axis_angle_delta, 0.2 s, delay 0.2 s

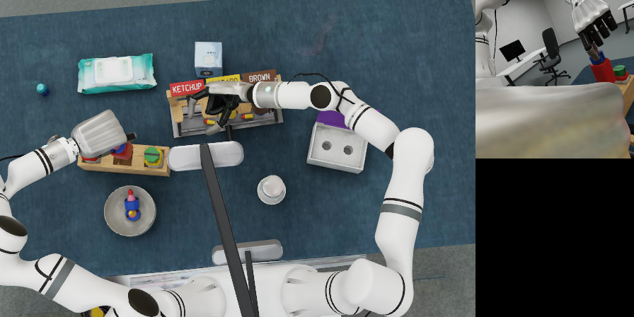R 398 72 260, -61 79 -2, 72 54 -43, 58, tips -21 88 129, -33 140 146, -32 81 87, -42 81 67, -56 83 54. L 378 275 222, -7 -13 -99, 38 -92 9, 35, tips -3 93 122, 13 128 146, 18 80 84, 35 78 77, 50 82 63. Camera 63 27 1569, 18 -2 -98, -11 -99 0

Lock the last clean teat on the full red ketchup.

right position: 0.1 -0.7 -0.2; rotation: 0.25 -0.59 0.77 12.4; gripper: 6.4; thumb: 0.0 0.0 0.0; index: 0.0 -0.1 0.0
left position: -2.4 -4.0 3.0; rotation: -0.27 -0.89 -0.37 12.7; gripper: 0.0; thumb: 0.0 -0.1 0.1; index: 0.0 0.0 0.0
